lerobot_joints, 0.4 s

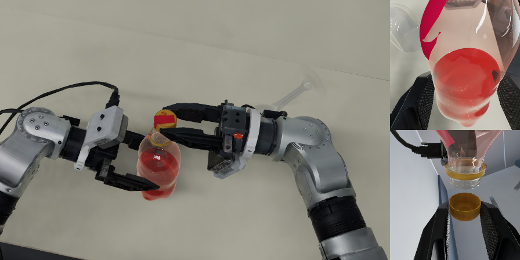R joints -69 -39 57 31 -94 -7 -67, 324 34 214, -10 99 14, -94 -14 32, 28. L joints -36 40 -17 7 -33 31 -73, 282 54 99, -1 -95 -30, -94 -9 33, 55. Camera 150 -38 847, 26 6 -96, 23 -97 0
{"right_j1.pos": -68.5, "right_j2.pos": -39.2, "right_j3.pos": 57.0, "right_j4.pos": 30.7, "right_j5.pos": -94.3, "right_j6.pos": -6.8, "right_j7.pos": -67.4, "right_grip.pos": 33, "left_j1.pos": -36.2, "left_j2.pos": 40.5, "left_j3.pos": -16.5, "left_j4.pos": 6.7, "left_j5.pos": -33.4, "left_j6.pos": 31.5, "left_j7.pos": -73.4, "left_grip.pos": 67}

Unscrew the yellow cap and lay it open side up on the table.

{"right_j1.pos": -68.1, "right_j2.pos": -43.6, "right_j3.pos": 56.9, "right_j4.pos": 26.1, "right_j5.pos": -88.6, "right_j6.pos": -15.3, "right_j7.pos": -63.4, "right_grip.pos": 0, "left_j1.pos": -27.8, "left_j2.pos": 44.0, "left_j3.pos": -10.2, "left_j4.pos": -2.1, "left_j5.pos": -36.2, "left_j6.pos": 33.8, "left_j7.pos": -66.4, "left_grip.pos": 17}
